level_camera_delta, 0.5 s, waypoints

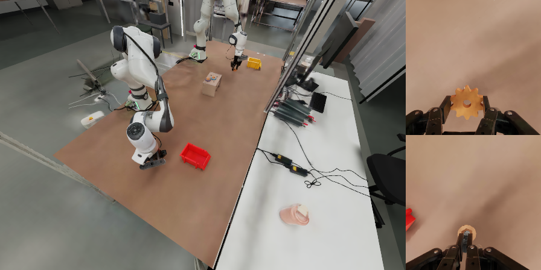R -223 786 386, 3 99 14, -95 8 -31, 9. L 413 821 1559, 0 100 0, -87 0 -49, 52. Camera 882, 5 80 59, 100 -6 0

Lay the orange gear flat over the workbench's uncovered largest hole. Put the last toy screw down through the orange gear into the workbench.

R572437681559506487491 L359426370500516501460
